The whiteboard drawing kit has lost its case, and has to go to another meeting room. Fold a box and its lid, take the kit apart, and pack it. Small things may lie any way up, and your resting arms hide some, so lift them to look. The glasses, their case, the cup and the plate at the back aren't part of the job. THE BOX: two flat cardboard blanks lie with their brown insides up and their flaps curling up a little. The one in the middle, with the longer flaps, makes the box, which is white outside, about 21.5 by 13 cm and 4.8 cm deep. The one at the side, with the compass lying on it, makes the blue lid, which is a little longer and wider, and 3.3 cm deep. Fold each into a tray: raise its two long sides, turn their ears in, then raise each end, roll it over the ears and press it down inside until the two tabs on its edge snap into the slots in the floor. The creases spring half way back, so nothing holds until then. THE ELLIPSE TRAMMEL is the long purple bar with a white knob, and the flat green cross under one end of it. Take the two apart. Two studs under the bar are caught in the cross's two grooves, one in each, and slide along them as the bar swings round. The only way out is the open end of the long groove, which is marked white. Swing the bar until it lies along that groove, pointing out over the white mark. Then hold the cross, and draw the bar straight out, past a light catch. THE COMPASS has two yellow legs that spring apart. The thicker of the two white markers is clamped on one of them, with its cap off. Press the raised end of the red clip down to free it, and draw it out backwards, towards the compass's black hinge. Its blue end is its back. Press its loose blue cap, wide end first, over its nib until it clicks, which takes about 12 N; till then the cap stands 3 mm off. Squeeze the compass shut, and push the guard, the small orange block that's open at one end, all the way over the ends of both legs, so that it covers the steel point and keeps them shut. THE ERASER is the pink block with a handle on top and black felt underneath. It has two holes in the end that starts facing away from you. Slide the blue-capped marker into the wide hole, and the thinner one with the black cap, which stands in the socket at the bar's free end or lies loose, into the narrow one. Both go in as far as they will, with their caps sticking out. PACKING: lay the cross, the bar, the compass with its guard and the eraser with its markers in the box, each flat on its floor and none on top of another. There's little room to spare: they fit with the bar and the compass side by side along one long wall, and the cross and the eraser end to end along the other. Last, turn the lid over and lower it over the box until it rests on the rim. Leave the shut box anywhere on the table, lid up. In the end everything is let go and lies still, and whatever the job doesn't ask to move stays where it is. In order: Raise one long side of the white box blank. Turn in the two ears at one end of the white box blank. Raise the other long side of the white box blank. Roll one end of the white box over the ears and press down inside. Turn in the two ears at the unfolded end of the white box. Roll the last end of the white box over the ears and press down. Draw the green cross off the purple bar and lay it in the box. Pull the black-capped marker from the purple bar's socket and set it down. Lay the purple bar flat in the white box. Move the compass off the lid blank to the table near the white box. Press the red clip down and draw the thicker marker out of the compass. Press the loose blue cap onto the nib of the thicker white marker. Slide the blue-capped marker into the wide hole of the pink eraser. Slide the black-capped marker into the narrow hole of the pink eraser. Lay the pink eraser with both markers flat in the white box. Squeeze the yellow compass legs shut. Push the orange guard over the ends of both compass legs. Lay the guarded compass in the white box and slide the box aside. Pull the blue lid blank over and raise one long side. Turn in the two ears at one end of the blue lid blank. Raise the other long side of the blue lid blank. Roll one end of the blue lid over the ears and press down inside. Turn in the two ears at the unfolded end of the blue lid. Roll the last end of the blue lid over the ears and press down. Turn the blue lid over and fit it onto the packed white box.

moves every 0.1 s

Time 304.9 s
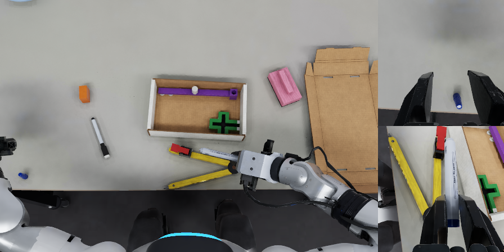C573 R524714298431564533522476594012e580661252 L395716306498596529600500508036e425662263

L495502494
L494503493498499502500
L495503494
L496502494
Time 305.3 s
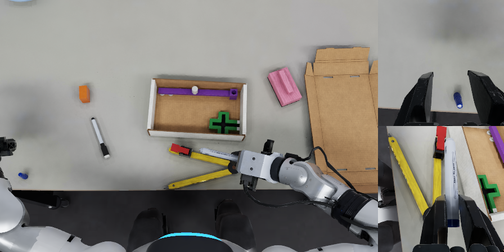C573 R524714298431564533522476594012e580661252 L395716306498596529600500508036e425662263

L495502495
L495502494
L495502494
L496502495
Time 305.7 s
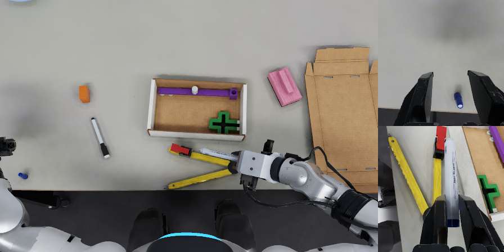C573 R524714298431564533522476594012e580661252 L395716306497596529600500508036e425662263

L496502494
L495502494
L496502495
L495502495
